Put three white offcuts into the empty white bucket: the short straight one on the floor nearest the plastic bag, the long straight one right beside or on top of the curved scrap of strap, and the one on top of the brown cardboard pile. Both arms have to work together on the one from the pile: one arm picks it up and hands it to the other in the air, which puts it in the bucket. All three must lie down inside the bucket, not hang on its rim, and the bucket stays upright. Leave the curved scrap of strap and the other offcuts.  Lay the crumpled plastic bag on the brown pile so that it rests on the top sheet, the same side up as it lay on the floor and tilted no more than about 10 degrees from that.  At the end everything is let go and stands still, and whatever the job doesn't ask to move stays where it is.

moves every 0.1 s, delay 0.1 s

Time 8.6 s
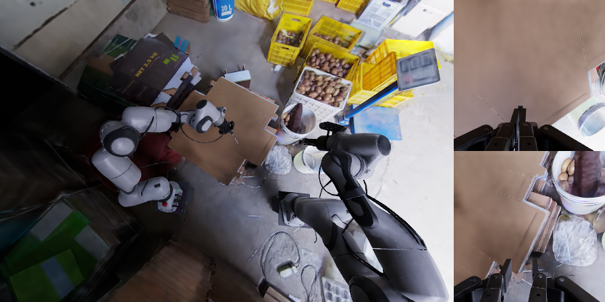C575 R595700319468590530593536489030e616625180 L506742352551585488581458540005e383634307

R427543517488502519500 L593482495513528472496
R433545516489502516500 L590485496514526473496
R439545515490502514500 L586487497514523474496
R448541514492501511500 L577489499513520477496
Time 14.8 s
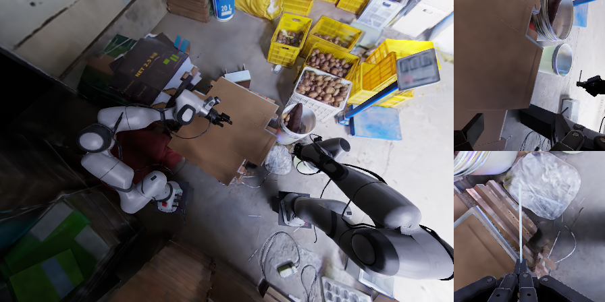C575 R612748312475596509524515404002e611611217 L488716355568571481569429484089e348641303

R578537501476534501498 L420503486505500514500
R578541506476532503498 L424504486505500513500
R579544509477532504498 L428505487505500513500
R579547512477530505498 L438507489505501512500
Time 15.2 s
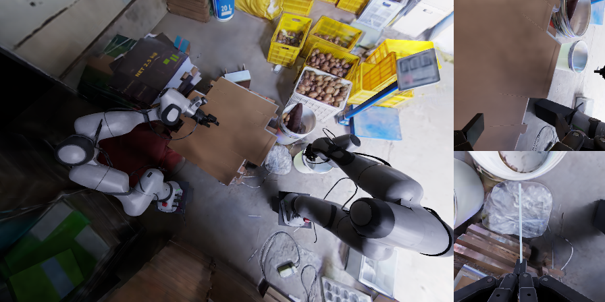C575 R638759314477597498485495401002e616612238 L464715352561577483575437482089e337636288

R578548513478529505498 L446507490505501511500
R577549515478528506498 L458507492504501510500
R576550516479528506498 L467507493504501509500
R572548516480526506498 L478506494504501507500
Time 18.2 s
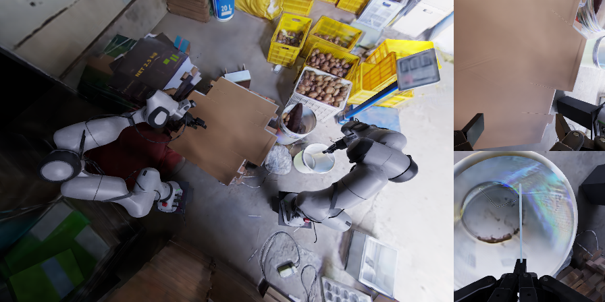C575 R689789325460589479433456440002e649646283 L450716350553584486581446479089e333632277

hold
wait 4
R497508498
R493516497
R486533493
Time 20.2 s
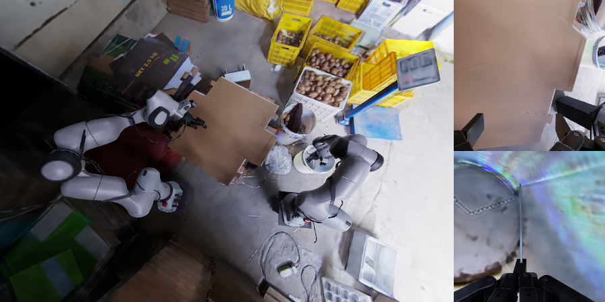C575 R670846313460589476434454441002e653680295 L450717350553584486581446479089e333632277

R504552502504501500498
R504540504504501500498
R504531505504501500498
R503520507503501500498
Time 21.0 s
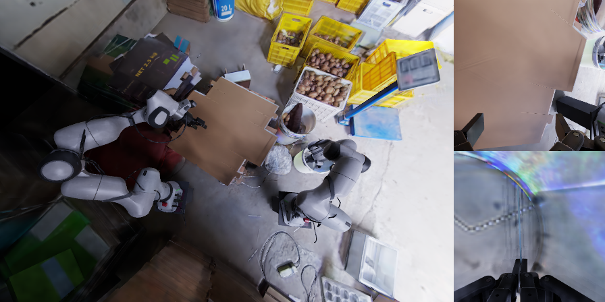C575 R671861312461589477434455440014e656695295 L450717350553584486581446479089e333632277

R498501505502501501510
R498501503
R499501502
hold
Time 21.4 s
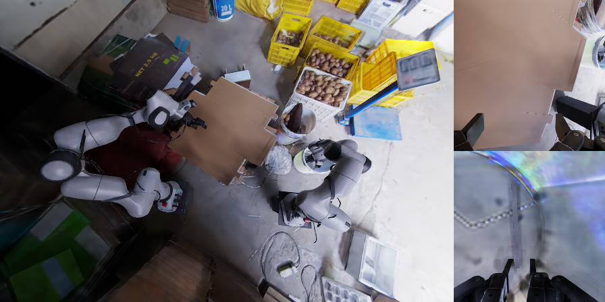C575 R671861313460589479434456440024e656695294 L450717350553584486581446479089e333632277

hold
hold
hold
hold
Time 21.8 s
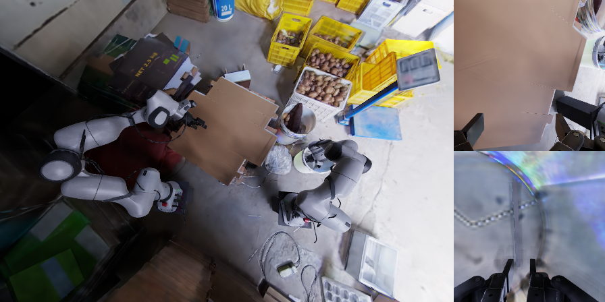C575 R671861313460589479434456440024e657695294 L450717350553584486581446479089e333632277

R501491500500500498500
R502483501500500497500
R502464502499499495500
R502445502499498494500
R501425503499496493500
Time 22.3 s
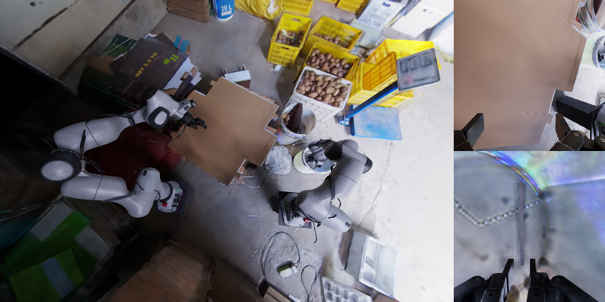C575 R673856316464591481432460438024e655688294 L450717350553584486581446479089e333632277

R501410501499494493500
R500400498499492494500
R498395495499490495500
R494393492500487497500
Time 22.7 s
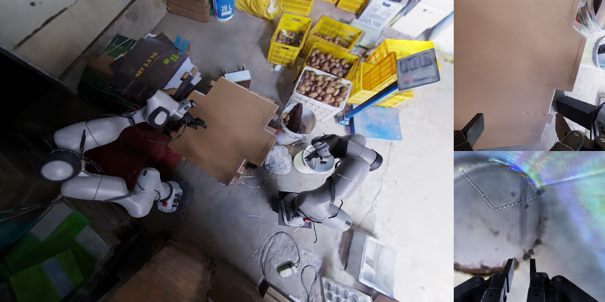C575 R676836321470594481434466433024e650672294 L450717350553584486581446479089e333632277

R489393490500485498500
R479396489501484499540
R471399489501484499540
R455414489501486498540
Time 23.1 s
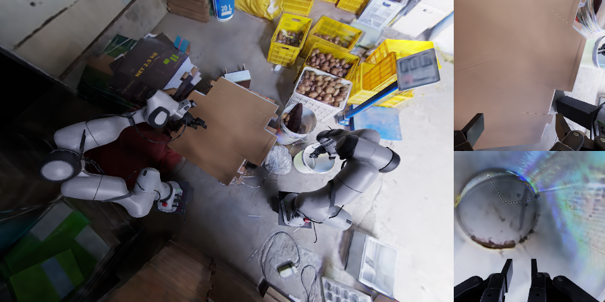C575 R675809324477595480444471422037e641650289 L450717350553584486581446479089e333632277

R444427489500488496540
R429451489500489493540
R421470490499490490532
R417496492500488487523
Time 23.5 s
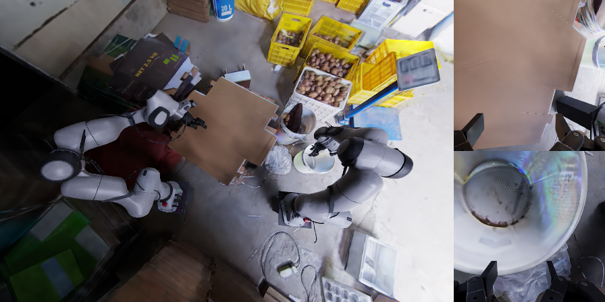C575 R658793326484597480454475415075e628635283 L450717350553584486581446479089e333632277

R418515493500485485513
R428532494501483488500
R437542495502482491500
R452546496504485496500
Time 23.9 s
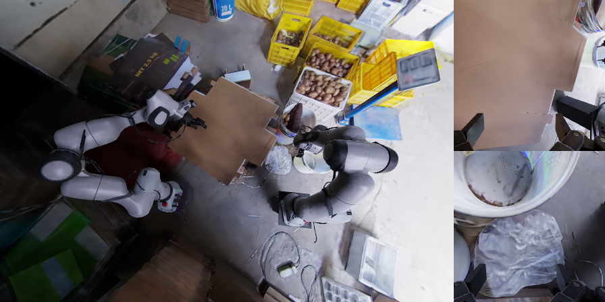C575 R633800327499598480469481407088e615635285 L450717350553584486581446479089e333632277

R463546497505487499500
R473540497505491502500
R478534497505492503500
R484524499505494504500
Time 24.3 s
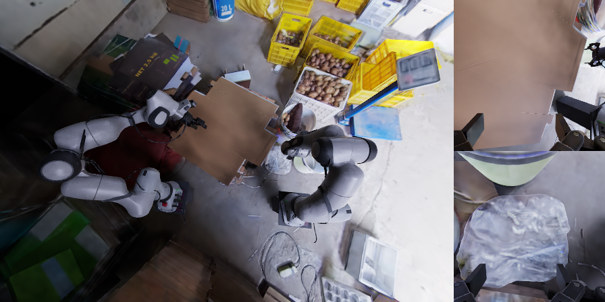C575 R621813326501599486481486403088e611643292 L450717350553584486581446479089e333632277

R488518500504495504500
R494510500502497503500
R498504500
hold
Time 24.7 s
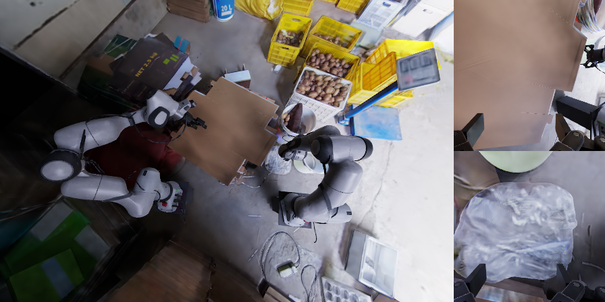C575 R618818326499599489485489402088e613647295 L450717350553584486581446479089e333632277

hold
hold
hold
hold
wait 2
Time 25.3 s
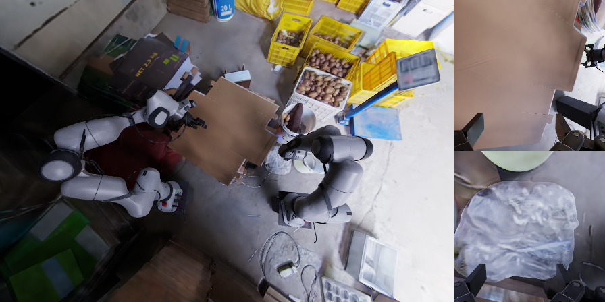C575 R618818327498599489485489402088e614647295 L450717350553584486581446479089e333632277

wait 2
R500508498
R500517496
R501534495
R502550496
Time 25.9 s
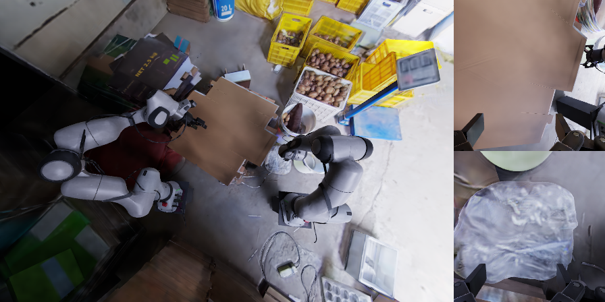C575 R618820325498599489486489402088e614650297 L450717350553584486581446479089e333632277

R502561498
R502567500
R502563503
R502557505
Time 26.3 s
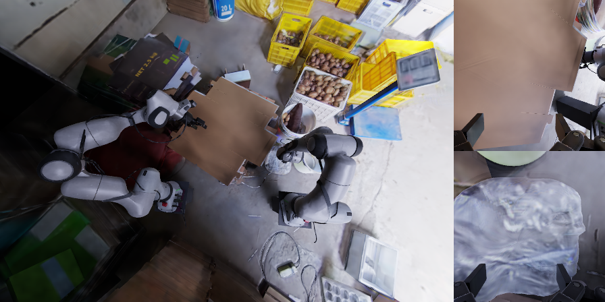C575 R618835323498599488485488402088e616662303 L450717350553584486581446479089e333632277

R502544506
R501534507
R501521506
R501512506
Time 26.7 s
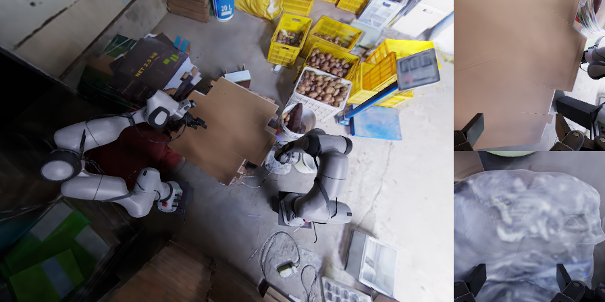C575 R618846323498599488485488402088e617673306 L450717350553584486581446479089e333632277

R501507505
R502504504
R501503503
R501503501
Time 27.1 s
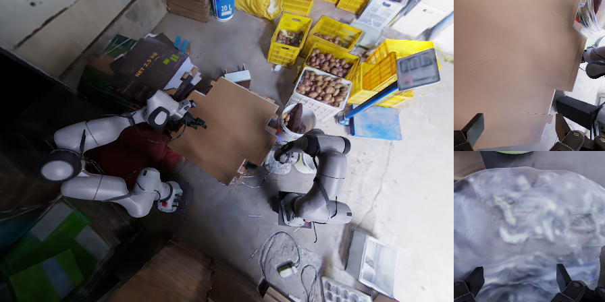C575 R618847324498599489485488402088e617675307 L450717350553584486581446479089e333632277

R501503501
R501503500
R501502500
hold
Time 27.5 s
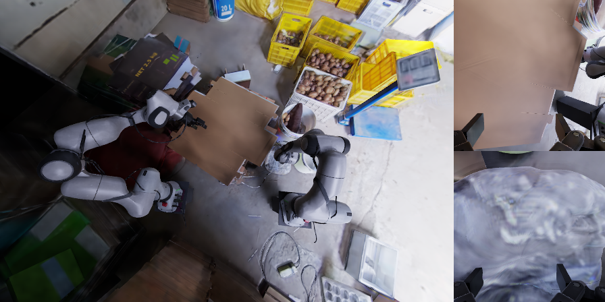C575 R618847325498599489485489402088e617675307 L450717350552584486581446479089e333632277

hold
hold
hold
R501499500500500499460
R501500500500500499460
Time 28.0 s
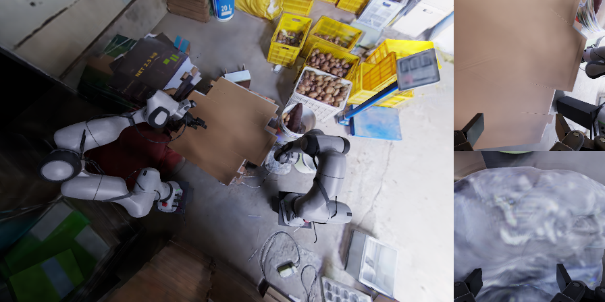C575 R618848325498599489485489402085e617676307 L450717350552584486581446479089e333632277

R500500500500500499460
R501500502501500499460
R501502503501500499460
R501502503501500499460
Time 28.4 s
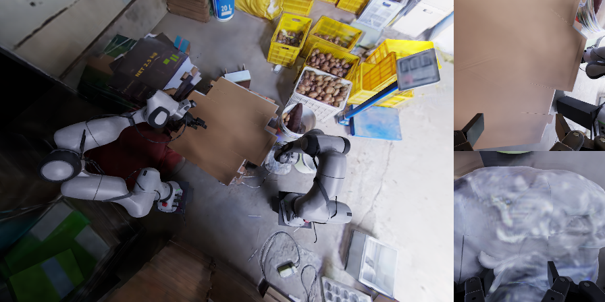C575 R618847324498599489486489402068e617675307 L450717350552584486581446479089e333632277

R501502503501500499460
R501502503
R499494498501502499490
R497487493501504499490
R494475485501506499490
R491463478500509499490
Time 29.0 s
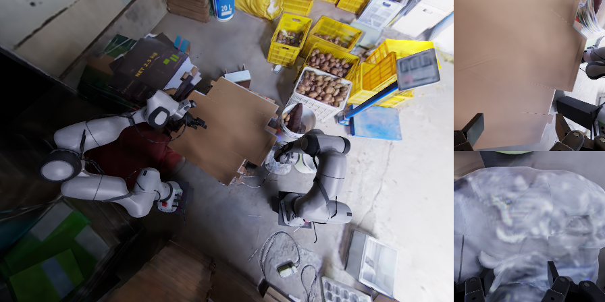C575 R618846323498599490485490402068e616673306 L450717350552584486581446479089e333632277

R488450471499511499490
R487440468499512499490
R488430467499512498490
R488424465499512498490
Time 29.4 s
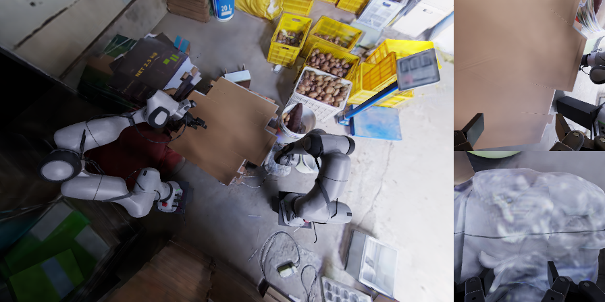C575 R615836317498600490477490403068e615664303 L450717350552584486581446479089e333632277

R489417465499513498490
R488411465499513498490
R488406466498512498490
R487402466497512498490
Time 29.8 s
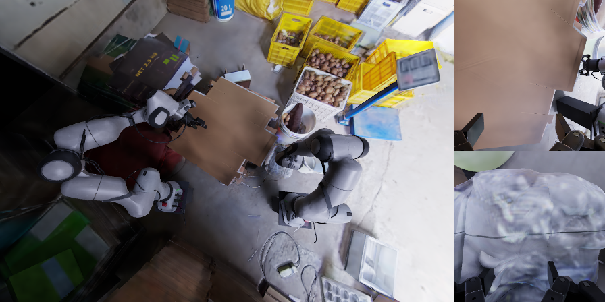C575 R613816311498600491467491406068e612645292 L450717350552584486581446479089e333632277

R487399469497511499490
R487397471498511499490
R485397475499510500490
R482398476499509501490
